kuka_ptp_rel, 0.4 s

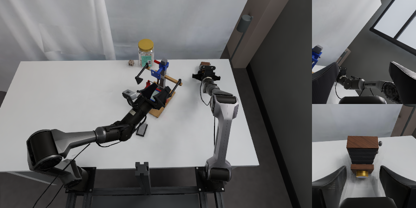R joints -21 141 -88 7 -20 -6, 622 -358 28, 88 -10 -46, -12 -99 0, 55. L joints -53 90 -47 -23 -53 -22, 282 -62 341, 72 -65 22, -62 -48 62, 91. Camera -142 -38 951, 50 -1 -87, -1 -100 1

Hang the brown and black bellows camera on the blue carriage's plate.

R: PTP_REL {A1 -0.16, A2 2.27, A3 -3.66, A4 0.08, A5 1.39, A6 -0.20}
R: GRIP(56.4)
L: GRIP(91.5)
